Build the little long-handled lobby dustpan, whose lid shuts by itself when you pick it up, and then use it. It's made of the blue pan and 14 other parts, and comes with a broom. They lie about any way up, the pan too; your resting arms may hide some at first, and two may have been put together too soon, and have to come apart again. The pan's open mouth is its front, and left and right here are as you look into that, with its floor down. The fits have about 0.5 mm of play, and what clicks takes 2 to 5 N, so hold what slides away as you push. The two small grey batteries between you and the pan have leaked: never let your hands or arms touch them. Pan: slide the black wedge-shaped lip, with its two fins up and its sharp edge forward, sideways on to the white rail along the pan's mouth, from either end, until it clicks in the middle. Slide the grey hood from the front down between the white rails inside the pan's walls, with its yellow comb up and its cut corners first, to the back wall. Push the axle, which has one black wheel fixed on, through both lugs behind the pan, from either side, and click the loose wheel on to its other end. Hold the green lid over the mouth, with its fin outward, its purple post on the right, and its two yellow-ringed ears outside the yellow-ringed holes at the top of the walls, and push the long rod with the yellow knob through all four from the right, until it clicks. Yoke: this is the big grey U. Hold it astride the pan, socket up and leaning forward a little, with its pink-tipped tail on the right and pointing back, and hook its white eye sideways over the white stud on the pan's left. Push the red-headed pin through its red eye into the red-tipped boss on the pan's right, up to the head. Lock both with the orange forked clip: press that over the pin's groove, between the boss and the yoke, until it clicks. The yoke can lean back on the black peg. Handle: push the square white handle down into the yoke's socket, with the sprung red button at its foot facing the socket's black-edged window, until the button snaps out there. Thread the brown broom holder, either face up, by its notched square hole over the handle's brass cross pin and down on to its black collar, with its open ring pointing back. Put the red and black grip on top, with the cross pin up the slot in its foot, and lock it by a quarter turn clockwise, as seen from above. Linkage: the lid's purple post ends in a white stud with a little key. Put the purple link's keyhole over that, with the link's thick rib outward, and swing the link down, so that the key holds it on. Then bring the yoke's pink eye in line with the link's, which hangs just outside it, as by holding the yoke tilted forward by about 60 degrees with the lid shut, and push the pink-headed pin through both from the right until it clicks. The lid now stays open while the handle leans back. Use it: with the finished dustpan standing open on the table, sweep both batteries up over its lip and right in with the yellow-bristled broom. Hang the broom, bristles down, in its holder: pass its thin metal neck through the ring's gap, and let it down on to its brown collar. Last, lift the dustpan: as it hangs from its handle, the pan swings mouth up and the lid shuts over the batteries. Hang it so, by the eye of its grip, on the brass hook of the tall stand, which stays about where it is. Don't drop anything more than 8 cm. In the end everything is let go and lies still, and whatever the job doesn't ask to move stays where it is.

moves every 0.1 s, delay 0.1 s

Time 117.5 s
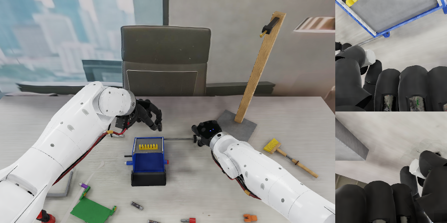C547 R535668371462591517496517402012e584600262 L494643367559571462505544590013e430593278

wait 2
R491500500 L491507505496495498491
R482500500 L482514509493489496491
R476500499 L476517512492486496491
R475500499 L476517512492486495491
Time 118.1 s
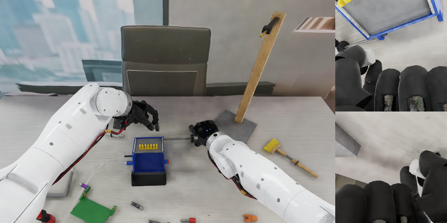C547 R531668371463591518496517402012e582601263 L491646369565566463499549587013e430592278

R475500500 L477517511492486495491
R477500500 L478515511493487496491
R485500500 L486510508495492498491
R486500500 L494504504498497499491
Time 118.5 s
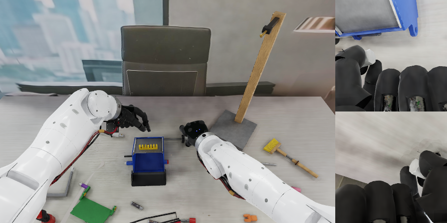C547 R523668371462591517496517402012e578602264 L482652373575559469488559580013e431592279

R486501501 L499500502
R485500500
R491500500
R493500500
